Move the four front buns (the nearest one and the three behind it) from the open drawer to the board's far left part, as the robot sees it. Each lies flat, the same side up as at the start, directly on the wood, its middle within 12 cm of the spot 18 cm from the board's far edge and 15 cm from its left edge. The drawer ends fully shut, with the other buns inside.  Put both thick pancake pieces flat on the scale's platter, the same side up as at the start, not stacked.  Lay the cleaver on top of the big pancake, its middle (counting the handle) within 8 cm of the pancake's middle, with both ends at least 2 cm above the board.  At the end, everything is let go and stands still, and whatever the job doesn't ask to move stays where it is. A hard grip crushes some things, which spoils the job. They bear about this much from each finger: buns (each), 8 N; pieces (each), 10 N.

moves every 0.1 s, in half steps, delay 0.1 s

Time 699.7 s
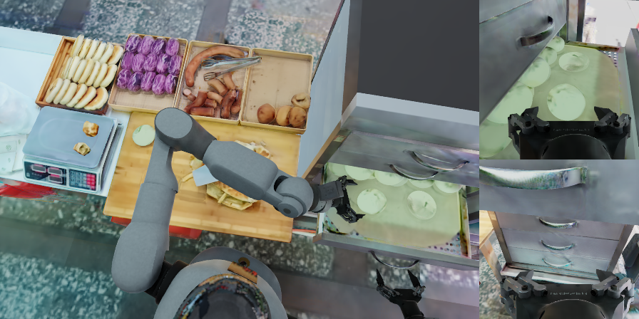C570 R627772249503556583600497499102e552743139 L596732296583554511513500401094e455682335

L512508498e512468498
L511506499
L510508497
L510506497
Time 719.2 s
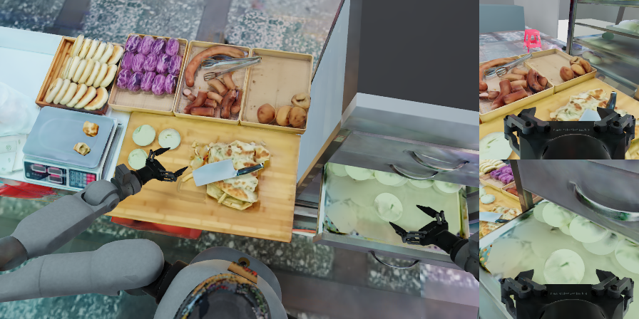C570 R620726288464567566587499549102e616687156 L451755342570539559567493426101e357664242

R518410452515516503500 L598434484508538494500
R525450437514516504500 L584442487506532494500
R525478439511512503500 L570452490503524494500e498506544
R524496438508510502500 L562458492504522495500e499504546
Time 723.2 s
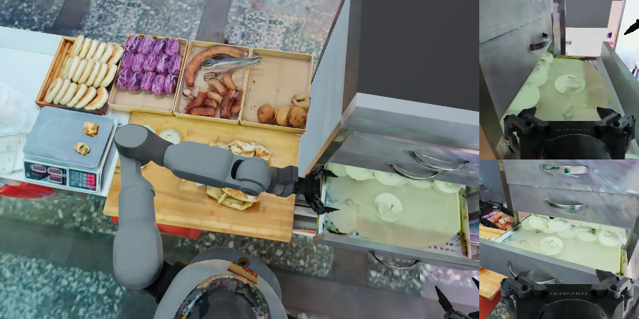C570 R638712242482545587598498520102e580690124 L580726298592538495494500400101e424702332

L570516483
L570514483
L569516486e576482507
L563514487e568474505
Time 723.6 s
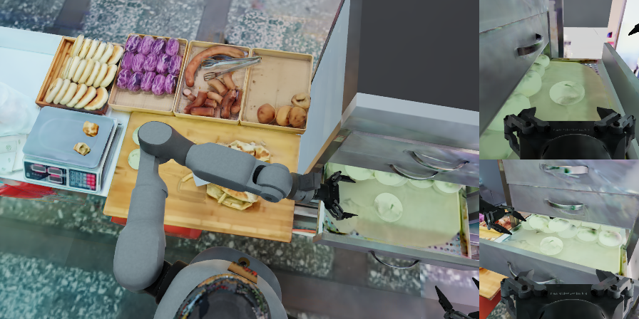C570 R638712242482545587598498520102e580690124 L594729294592538495494500400101e439702334

L553512493
L542510494
L526506498
L521508498e523480501
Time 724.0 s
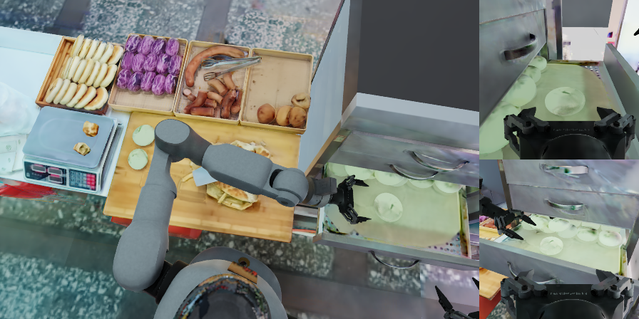C570 R638712242482545587598498520102e580690124 L603731292592539495494500400101e450699334

L520512496e523476501
L518512495
L515510499
L514508497
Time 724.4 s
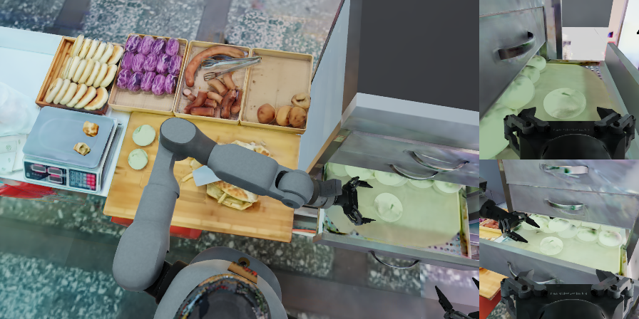C570 R638712242482545587598498520102e580690124 L607732292592539495494500400101e454697334

L512508496
L511508494e513484500
L512506496e513482500
L510504497
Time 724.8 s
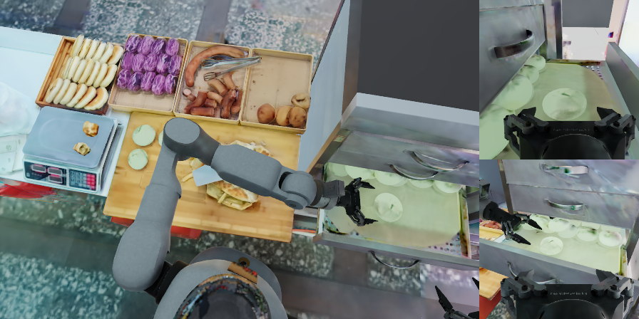C570 R638712242482545587598498520102e580690124 L609734291592538495494500400101e456696334

L506504499
L504502498
hold
L503502496
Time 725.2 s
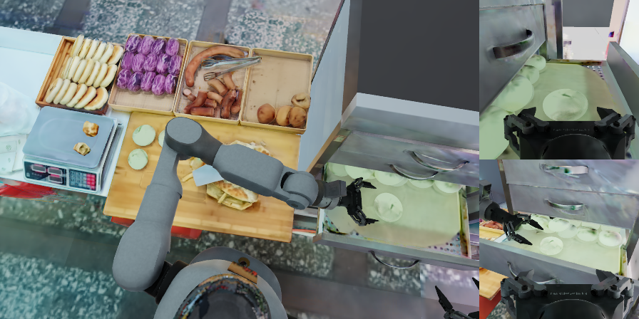C570 R638712242482545587598498520102e580690124 L610734292592539495495500400101e457695334

L502502495
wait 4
L513514500
L522526499
L519528501
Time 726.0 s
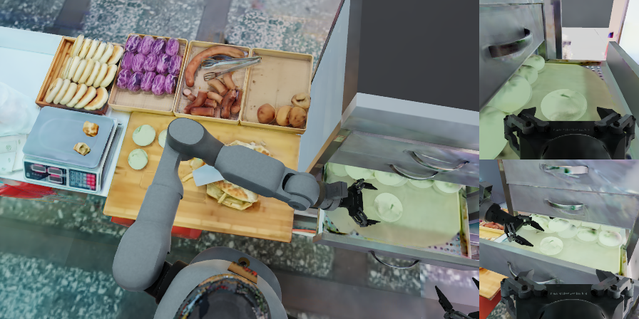C570 R638712242482545587598498520102e580690124 L612736291592538495494500400101e459696333

L516522505
L518516504
L517516502
L513512502
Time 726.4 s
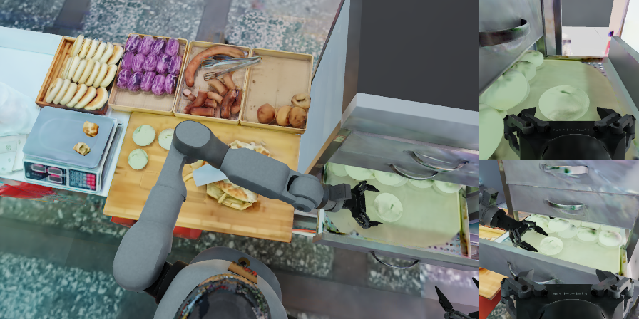C570 R638712242482545587598498520102e580690124 L615740291592538495494500400101e462698332

L510512502
L508510502
L508510502
L510508502
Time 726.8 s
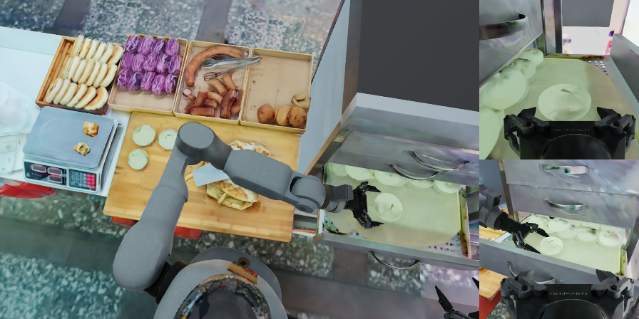C570 R638712242482545587598498520102e580690124 L617742291592538495495500400101e464699332

L508508502
L504504503501500502484
L502502504501500502484
L501500502500500500488e499508498
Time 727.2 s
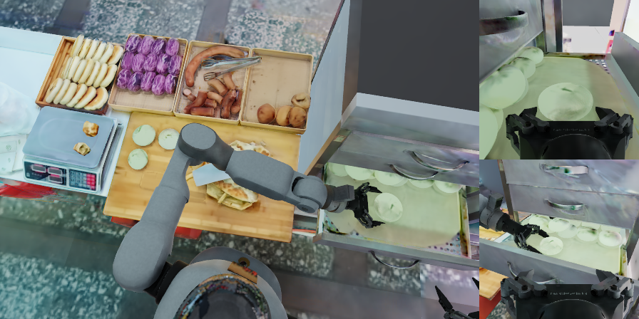C570 R638712242482545588598498520102e580690124 L618744291592539495495500400093e465699331

Le497510499
hold
hold
hold
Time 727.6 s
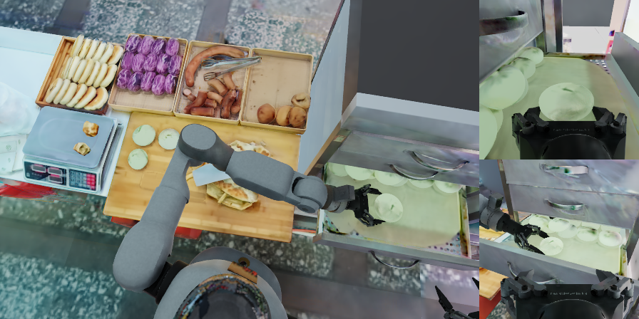C570 R638712242482545588598498520102e580690124 L619744291592539495495500400087e465700331

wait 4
L500500500500500500505
L501500502500500500505
L500500500500500500496
L500498500500500500493
L500498500500500500494
